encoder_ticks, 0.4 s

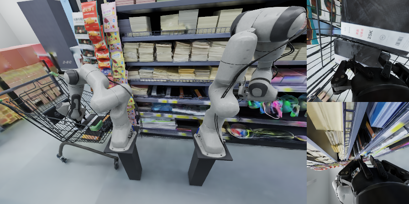R joints -97 0 36 -156 64 100 111, 322 -434 165, 62 70 -35, -23 -26 -94, 35. L joints 54 64 17 -93 -65 143 24, 246 882 -173, 31 -7 -95, -95 -7 -30, 86. Camera -526 -7 689, 80 11 -58, 10 -99 -6
942,2049,2455,271,2772,3185,3315,35,2666,2774,2240,994,1310,3674,2317,86

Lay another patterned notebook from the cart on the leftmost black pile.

942,2049,2455,271,2772,3185,3315,35,2665,2787,2236,1017,1309,3666,2300,86
